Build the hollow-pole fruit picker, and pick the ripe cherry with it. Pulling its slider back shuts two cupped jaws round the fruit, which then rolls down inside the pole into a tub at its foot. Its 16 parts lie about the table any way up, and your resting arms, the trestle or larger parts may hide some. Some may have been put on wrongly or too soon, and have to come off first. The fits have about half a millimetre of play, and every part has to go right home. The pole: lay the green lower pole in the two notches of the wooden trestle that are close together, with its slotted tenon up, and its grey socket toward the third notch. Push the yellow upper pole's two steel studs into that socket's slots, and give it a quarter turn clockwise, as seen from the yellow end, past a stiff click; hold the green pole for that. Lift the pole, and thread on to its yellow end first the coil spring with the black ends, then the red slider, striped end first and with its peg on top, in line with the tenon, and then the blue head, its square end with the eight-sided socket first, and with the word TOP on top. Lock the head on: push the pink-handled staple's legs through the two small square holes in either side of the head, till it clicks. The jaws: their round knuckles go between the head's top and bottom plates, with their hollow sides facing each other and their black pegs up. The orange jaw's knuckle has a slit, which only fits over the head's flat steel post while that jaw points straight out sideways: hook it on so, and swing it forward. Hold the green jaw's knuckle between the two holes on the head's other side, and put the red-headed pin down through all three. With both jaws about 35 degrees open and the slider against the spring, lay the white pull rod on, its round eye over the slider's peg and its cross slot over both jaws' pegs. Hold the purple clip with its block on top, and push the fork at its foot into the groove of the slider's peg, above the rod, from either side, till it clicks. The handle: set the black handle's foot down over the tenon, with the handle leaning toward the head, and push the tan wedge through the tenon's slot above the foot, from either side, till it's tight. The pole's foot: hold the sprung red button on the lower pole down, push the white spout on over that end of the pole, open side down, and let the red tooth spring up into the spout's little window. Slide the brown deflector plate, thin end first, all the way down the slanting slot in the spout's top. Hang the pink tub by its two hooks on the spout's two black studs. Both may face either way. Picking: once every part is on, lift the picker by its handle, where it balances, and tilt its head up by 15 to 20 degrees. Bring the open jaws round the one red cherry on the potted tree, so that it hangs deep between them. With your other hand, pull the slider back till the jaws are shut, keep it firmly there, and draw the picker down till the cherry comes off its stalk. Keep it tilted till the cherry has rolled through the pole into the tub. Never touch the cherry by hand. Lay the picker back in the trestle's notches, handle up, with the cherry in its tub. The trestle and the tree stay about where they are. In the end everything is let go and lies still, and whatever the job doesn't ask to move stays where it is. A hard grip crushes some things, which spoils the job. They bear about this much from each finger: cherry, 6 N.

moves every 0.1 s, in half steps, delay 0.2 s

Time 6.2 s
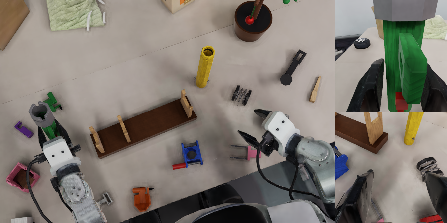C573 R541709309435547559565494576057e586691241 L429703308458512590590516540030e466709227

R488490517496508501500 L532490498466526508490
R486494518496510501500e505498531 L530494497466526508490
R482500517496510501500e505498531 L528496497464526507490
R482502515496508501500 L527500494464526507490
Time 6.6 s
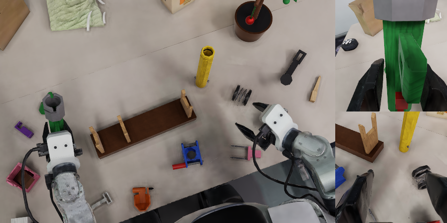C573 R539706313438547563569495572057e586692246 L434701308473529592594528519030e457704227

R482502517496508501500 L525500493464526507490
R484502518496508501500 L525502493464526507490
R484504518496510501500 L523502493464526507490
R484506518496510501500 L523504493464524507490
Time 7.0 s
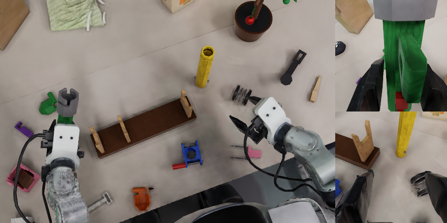C573 R536705317441547566573495569057e585693252 L439700308487547587593536495030e448696230

R484506518494510500500 L521504492464524507490
R484506518494510500500 L520504492464522507490
R486506518494510500500e488506530 L518506491464522507490
R486506517496508501500e489504528 L517506493464522507490
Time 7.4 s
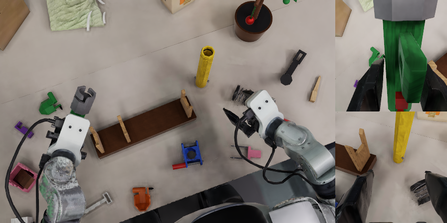C573 R533705321445547569577497564057e582696258 L445699308498564577587538470030e441686235

R484506518496508501500 L515506492464522507490
R483504520496510501500 L515504492463522509490
R483504520496510501500 L515504492463522509490
R484506518494508500500 L515504494463522509490
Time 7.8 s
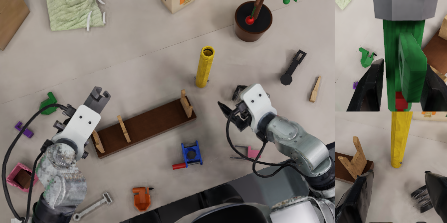C573 R530705325449547572581498559057e579698263 L450699307505579561578535448030e438675241

R484506518496508499500 L510506495465522510490
R483504520496508499500e484500529 L510504495465520512490
R483504520496508499500e485498527 L509502497467522512490
R481502519496508501500 L513502500467522510490
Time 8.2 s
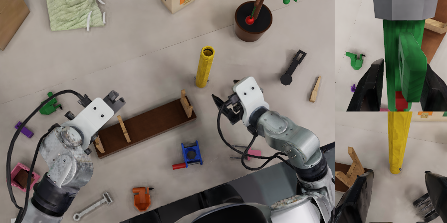C573 R527705328453548574584499554057e574699268 L455700305509591541565525429030e439665248

R481500521497508501500 L511504499467522510490
R481502519497508501500 L513506500469522511490
R483502520498508499500 L510506501471520512490
R487502513498506499500 L503502505482512509490
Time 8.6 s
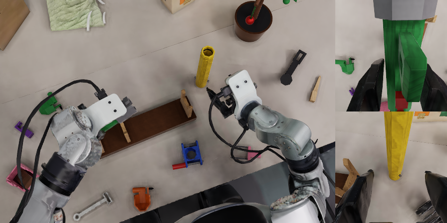C573 R524705332457549576587500550057e571700272 L459702304508598518550512414030e442660255

R492500510e499492515 L499500508490506505490e515478518
R493500508498502499500e505490512 L499500508492506504490e513478513
R487496508499502502500 L508502507491506501490
R485496508 L508506507491506501490
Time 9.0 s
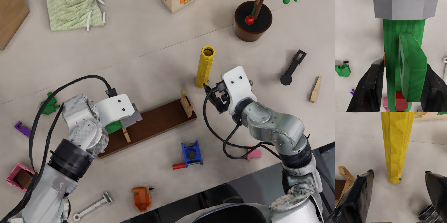C573 R524706334460550577589500546057e568700274 L460704303504600506542504409030e446658259

R487496508499502502500 L508502509493506502490
R489496507 L505498512497504501490
R492496504 L500492513
R494496500 L498486514e505484504
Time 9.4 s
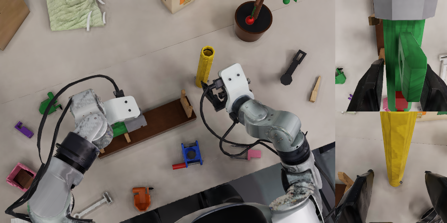C573 R522706336461550577590501544057e567699275 L462707302502600497536496407030e448657262

R494496500 L499486515506498500490e506482502
R494496500 L500486513505498497490
R494494500 L498490512505496497490
R496496501 L501490511
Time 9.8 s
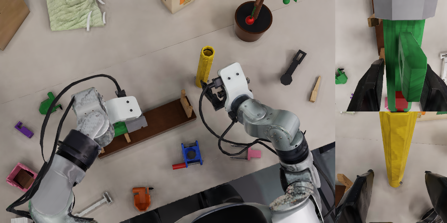C573 R522706336462551577590501544057e567699275 L462707303501600497536497407030e448656262

L501492509
L501494504
L501496503
hold
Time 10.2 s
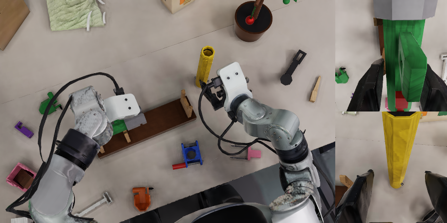C573 R522706336461550577589501545057e567699276 L462706304502600499537498407030e448655262

hold
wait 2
L500506500
L500512500
L500518500
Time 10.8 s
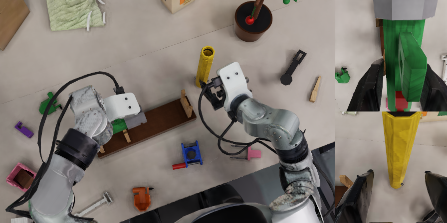C573 R522706336461550577589501545057e567699276 L462706304502600500537499407030e448655262

L501522498
L501520498
L500520500
L502514501e503496503
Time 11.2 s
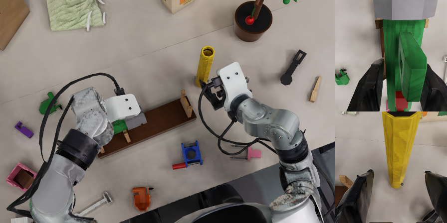C573 R522706336461550577589501545057e567699276 L462709304502600500537499407030e449656263

L502514501e503496503
L501518498
L501522498
L499518497
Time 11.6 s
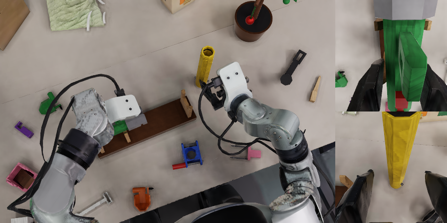C573 R522706336461550577589501545057e567699276 L462710304502600500537499407030e449656263

L501516498
L501518498
L501520498
L501514498
